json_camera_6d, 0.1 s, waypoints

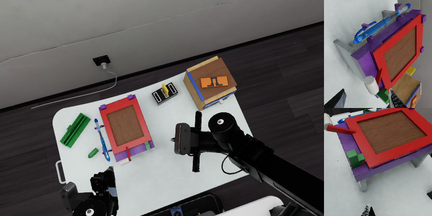R 41 99 642, -81 4 58, 8 -98 19, 0. L -143 193 589, 4 -49 87, 2 -87 -49, 46. Camera 807, 1 -23 -97
{"right": {"position": [0.041, 0.099, 0.642], "rotation": [-0.577, -0.203, -0.791, 0.084, -0.978, 0.190], "gripper": 0.000}, "left": {"position": [-0.143, 0.193, 0.589], "rotation": [-0.999, -0.032, 0.023, 0.016, -0.873, -0.488], "gripper": 0.046}}

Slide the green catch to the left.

{"right": {"position": [-0.008, 0.106, 0.643], "rotation": [-0.559, -0.087, -0.825, -0.184, -0.957, 0.226], "gripper": 0.000}, "left": {"position": [-0.116, 0.176, 0.599], "rotation": [-0.952, 0.259, 0.164, -0.299, -0.902, -0.312], "gripper": 0.044}}
